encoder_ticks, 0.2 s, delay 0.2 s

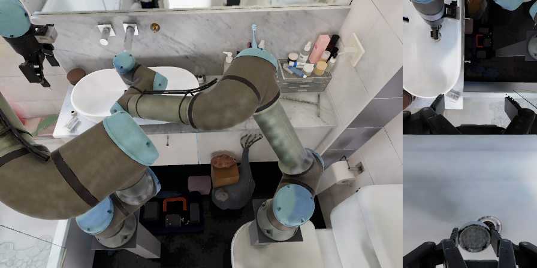R joints -31 -128 -80 -56 79 59, 540 228 64, 22 0 -98, 0 100 0, 51. L joints -51 -76 -90 -104 89 -50, 379 438 400, 0 0 -100, -100 0 0, 88. Camera -199 -24 959, 52 -1 -85, -4 -100 -1
1694,596,1133,1414,2944,2720,51,1470,1182,1026,866,3066,1477,88

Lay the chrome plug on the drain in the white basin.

1692,550,1184,1408,2944,2718,11,1470,1182,1026,866,3066,1477,88
